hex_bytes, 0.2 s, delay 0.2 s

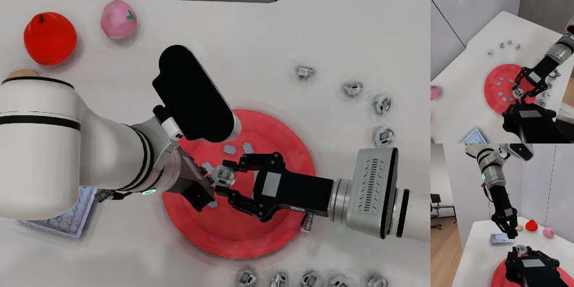R 19 654 205, -92 27 27, 28 0 96, 31. L -17 621 195, 31 93 21, 55 0 -83, 9. Camera 780, 0 93 36, 100 0 0

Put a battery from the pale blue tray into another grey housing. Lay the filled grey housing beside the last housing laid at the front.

800800800800800800B4C88C81C87F800800800FFF
